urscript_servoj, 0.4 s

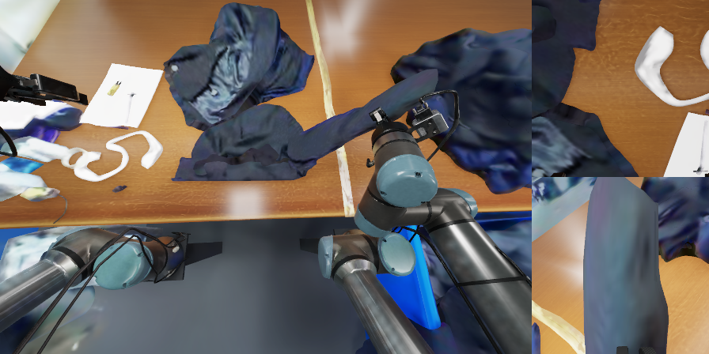R joints 92 -129 146 -165 -116 -135, 361 -357 343, 77 -42 -48, -63 -65 -44, 9. L joints 73 -127 112 -102 -83 -16, 364 442 422, 48 -1 -88, 0 100 -2, 88. Camera 51 7 744, 34 -4 -94, -4 -100 3
servoj([1.6007, -2.2525, 2.5521, -2.8842, -2.0309, -2.3503]) # right
rq_move(227) # right
servoj([1.2681, -2.2239, 1.9536, -1.7783, -1.4402, -0.2738]) # left
rq_move(0) # left

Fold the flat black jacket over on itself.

servoj([1.6523, -2.2380, 2.5444, -2.9103, -2.0673, -2.3634]) # right
rq_move(254) # right
